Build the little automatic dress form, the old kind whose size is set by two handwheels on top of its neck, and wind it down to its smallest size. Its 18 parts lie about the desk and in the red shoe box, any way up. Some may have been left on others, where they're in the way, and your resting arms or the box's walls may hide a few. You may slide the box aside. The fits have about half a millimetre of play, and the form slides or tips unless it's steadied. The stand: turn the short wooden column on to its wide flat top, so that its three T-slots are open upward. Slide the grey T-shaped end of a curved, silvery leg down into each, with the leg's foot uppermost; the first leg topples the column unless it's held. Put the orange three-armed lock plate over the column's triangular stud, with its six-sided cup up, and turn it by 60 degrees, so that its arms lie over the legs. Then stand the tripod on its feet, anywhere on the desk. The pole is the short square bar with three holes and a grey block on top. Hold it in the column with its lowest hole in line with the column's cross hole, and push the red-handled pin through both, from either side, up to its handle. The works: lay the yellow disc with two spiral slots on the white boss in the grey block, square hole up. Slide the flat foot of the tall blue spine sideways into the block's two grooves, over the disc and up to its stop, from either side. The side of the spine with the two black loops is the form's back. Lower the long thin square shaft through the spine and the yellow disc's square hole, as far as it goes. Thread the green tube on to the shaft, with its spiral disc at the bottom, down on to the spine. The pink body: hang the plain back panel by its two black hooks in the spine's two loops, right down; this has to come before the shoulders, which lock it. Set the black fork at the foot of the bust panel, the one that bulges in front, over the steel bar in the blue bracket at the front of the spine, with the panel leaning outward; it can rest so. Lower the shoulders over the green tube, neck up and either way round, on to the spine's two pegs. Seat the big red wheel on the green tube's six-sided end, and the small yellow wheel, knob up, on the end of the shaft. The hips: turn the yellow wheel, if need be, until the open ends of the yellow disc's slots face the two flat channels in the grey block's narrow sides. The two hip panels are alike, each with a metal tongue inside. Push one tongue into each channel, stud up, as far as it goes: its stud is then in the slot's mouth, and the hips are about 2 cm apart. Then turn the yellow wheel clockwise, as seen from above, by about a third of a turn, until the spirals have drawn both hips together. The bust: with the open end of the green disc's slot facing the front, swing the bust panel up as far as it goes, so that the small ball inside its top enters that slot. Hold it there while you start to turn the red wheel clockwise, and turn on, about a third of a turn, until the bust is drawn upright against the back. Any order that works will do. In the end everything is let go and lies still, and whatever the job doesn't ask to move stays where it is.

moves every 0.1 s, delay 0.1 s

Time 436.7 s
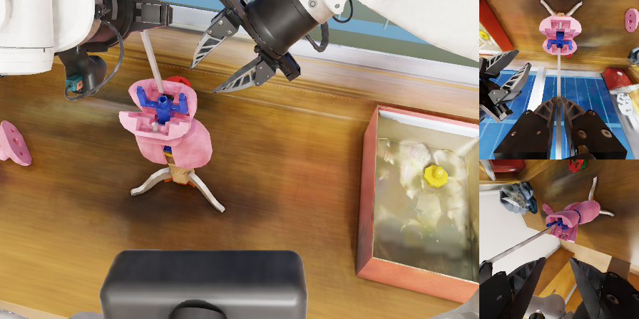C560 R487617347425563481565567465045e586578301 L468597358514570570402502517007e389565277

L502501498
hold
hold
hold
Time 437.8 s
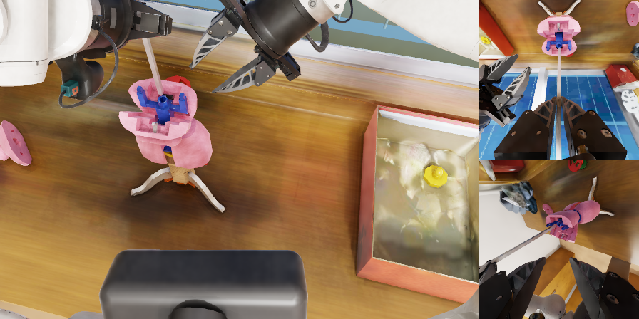C560 R487617347425563481565567465045e586578301 L468598357517569570403500523007e387566276

L500504500
L499503501
L500501501
L500501500
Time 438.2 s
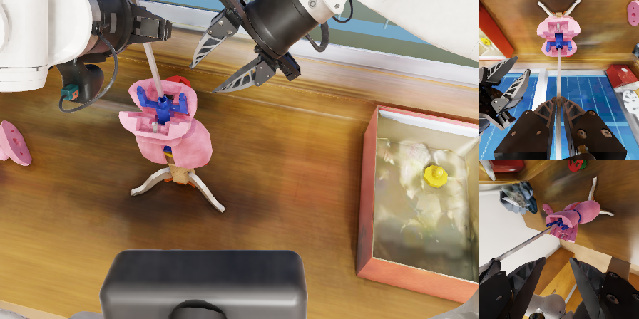C560 R487617347425563481565567465045e586578301 L468599357517569570403500523007e387567276

hold
L500502499499500501494
L500503499
L500504500
L500504500
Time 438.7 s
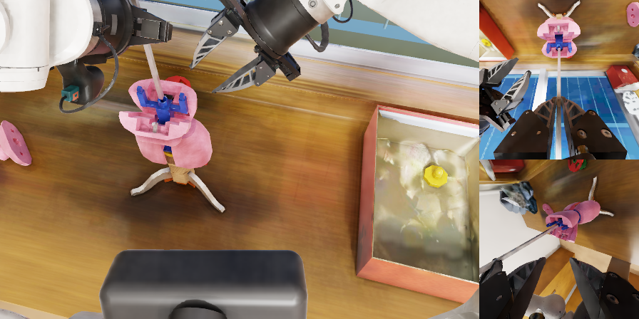C560 R487617347425563481565567465045e586578301 L468600357517570570403500524007e387567276

L500506500
L499506500
L499508500
L500508500
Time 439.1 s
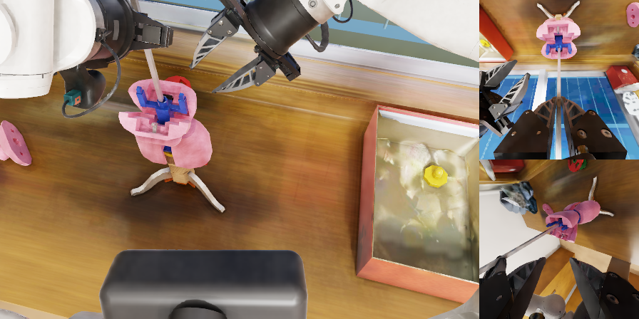C560 R487617347425563481565567465045e586578301 L468601357516570570403499523007e386568276

L500508500
L500507500
L500508500
L500508500
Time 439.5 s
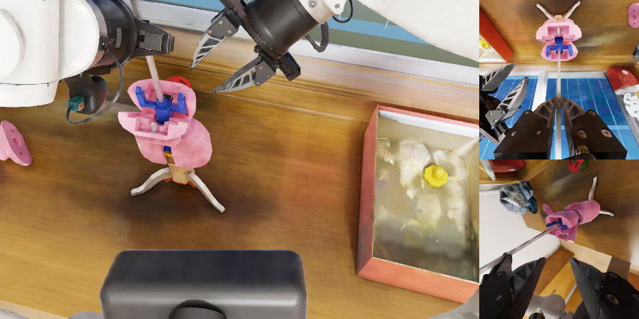C560 R487617347425563481565567465045e586578301 L468604357516570570403499523007e386568277

L500508500
L500508500
L499508500
L499508500
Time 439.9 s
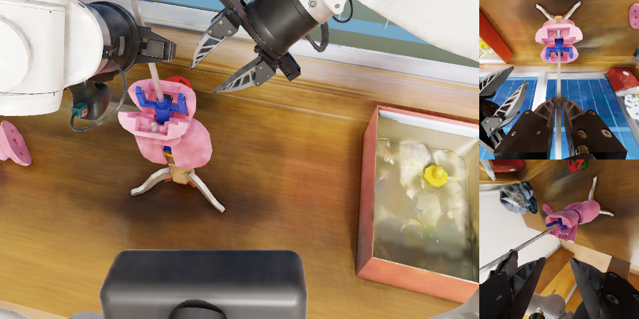C560 R487617347425563481565567465045e586578301 L468607357516570570403499523007e386569277

L500508500
L500508500
L500508500
L500508500
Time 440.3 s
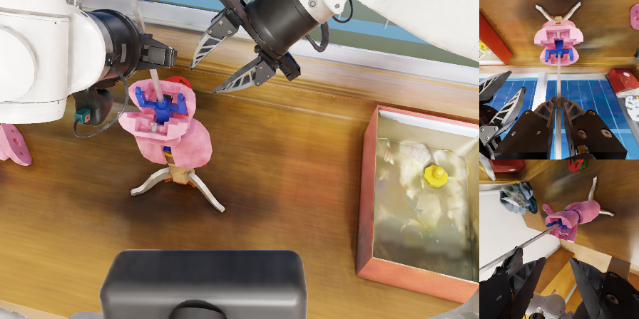C560 R487617347425563481565567465045e586578301 L468609357516570570403499523007e385570277

L500507500
L499508500
L499509500
L500508500
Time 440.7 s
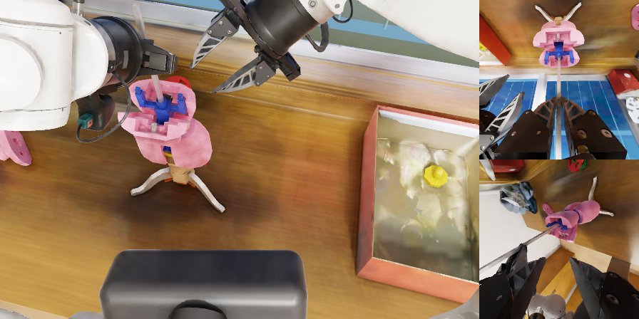C560 R487617347425563481565567465045e586578301 L468612357516570570403499523007e385571278

L500507500
L500508500
L500508500
L500508500
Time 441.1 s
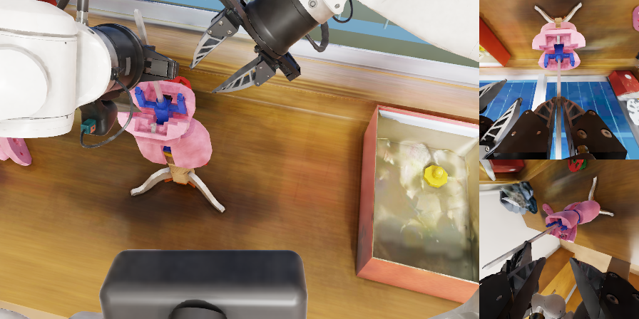C560 R487617347425563481565567465045e586578301 L468614357516570570403499523007e385572278

L500508500
L500508500
L499508500
L499509500
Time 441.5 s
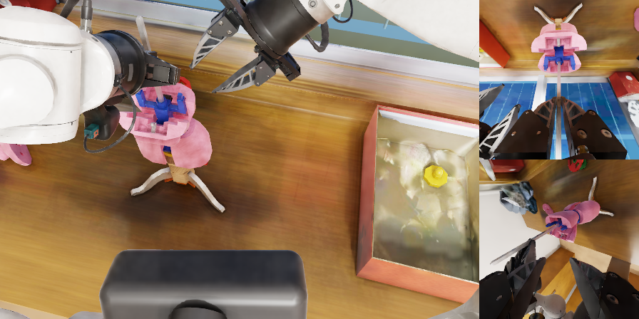C560 R487617347425563481565567465045e586578301 L468617357516570570403499523007e385573279

L500508499
L500508499
L500508500
L499508500
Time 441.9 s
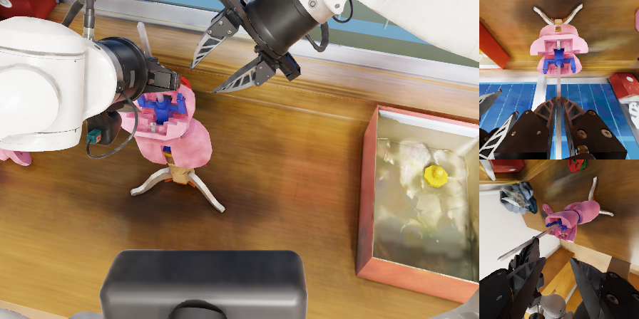C560 R487617347425563481565567465045e586578301 L468620357516570570403499523007e384574279

L499508500
L500509500
L500508499
L500508499
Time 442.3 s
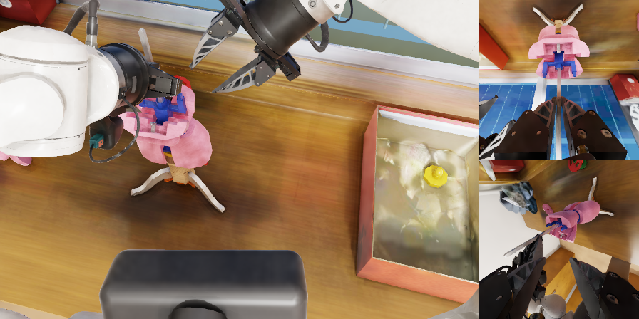C560 R487617347425563481565567465045e586578301 L468622357516570570403499523007e384574280

L499509500
L499508500
L499508499
L500509499
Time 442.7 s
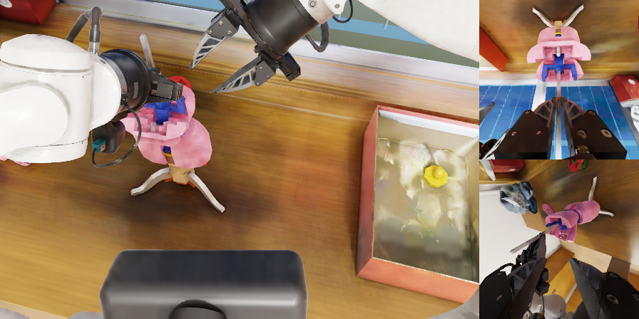C560 R487617347425563481565567465045e586578301 L468625357516570570403499523007e384575280

L500509500
L500508500
L500508500
L500508499
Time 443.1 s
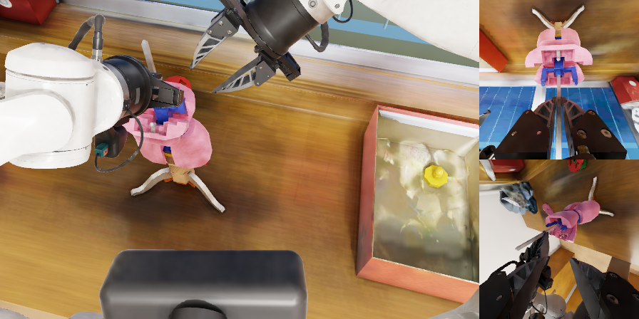C560 R487617347425563481565567465045e586578301 L468628357516570570403500523006e384576281

L499508499
L499509500
L499508500
L500505500
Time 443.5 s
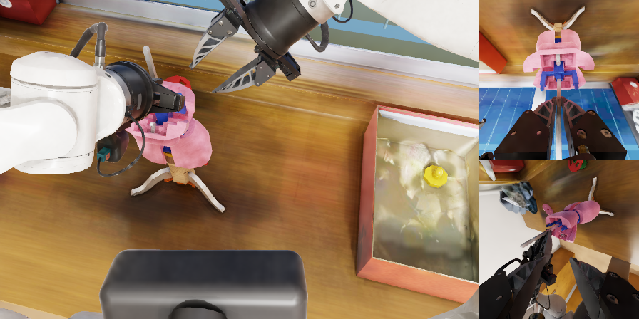C560 R487617347425563481565567465045e586578301 L468630357517570570403500524006e384577281

L500503499
L500502499
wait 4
L499502500499502500494
L499502500
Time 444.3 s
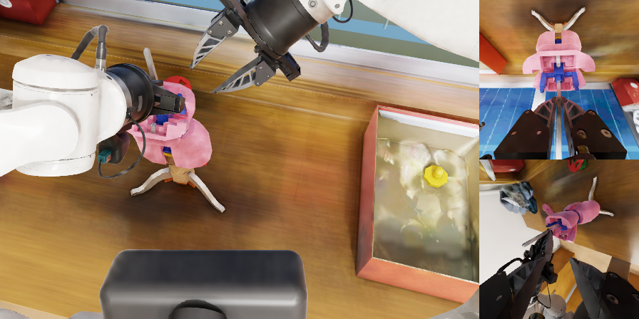C560 R487617347425563481565567465045e586578301 L468631357517570569403500524006e384577281

L498503501
L499504501
L499504500
L499504500
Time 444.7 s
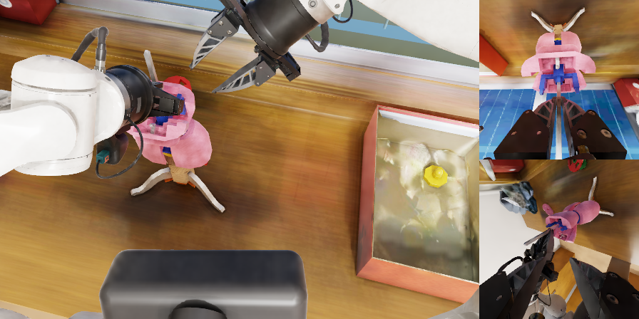C560 R487617347425563481565567465045e586578301 L468632357518570569403500525006e383578281

L499506500
L499508500
L499508499
L499508499
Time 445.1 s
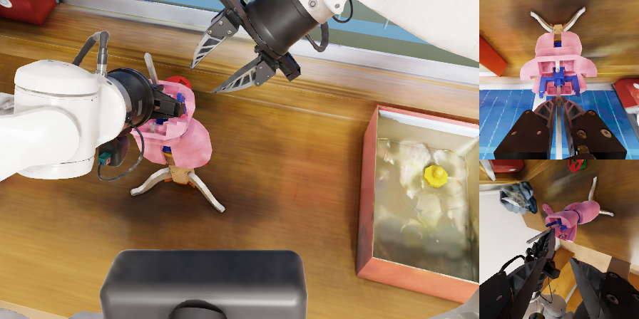C560 R487617347425563481565567465045e586578301 L468634357518570569403500525007e383578281

L500507500
L500506500
L500506499
L500500500
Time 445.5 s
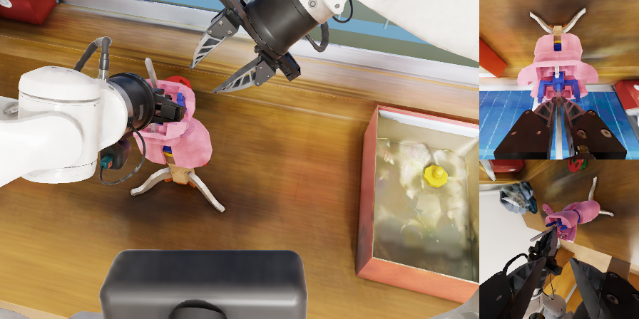C560 R487617347425563481565567465045e586578301 L467636358518570569403500525007e383579282

L500500500500500500494
hold
hold
hold
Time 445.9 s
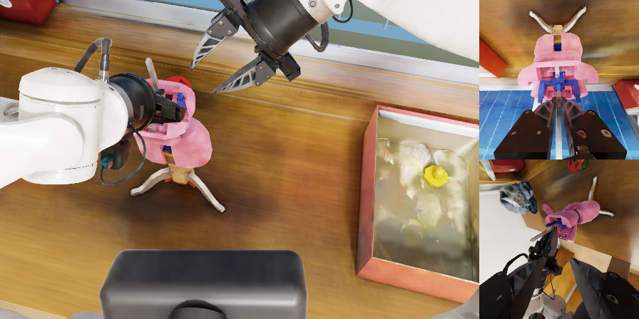C560 R487617347425563481565567465045e586578301 L468636358518570569403500525007e383579282

hold
L500500500500500500518
L500500500500500500518
L500500500500500500513
hold
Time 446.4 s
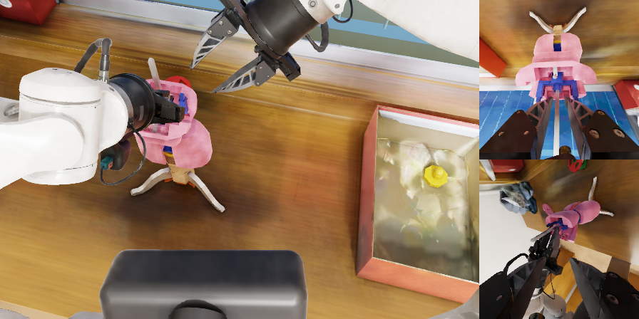C560 R487617347425563481565567465045e586578301 L467636358518570569403500525022e383579282

hold
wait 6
L499495495
L497489489
L484487493502504497540
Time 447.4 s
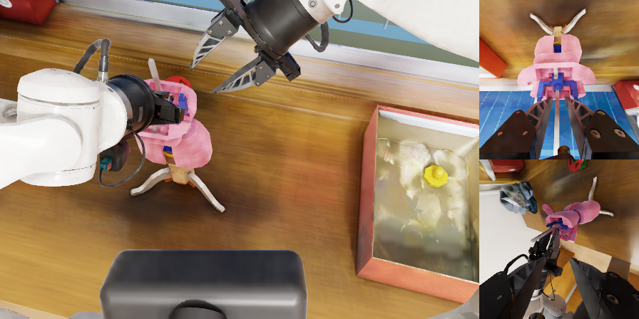C560 R487617347425563481565567465045e586578301 L467635356518570569403500525023e382580280

L472488499503509495540
L479495501501505496540
L480500507502505496526
L473504512503509495513
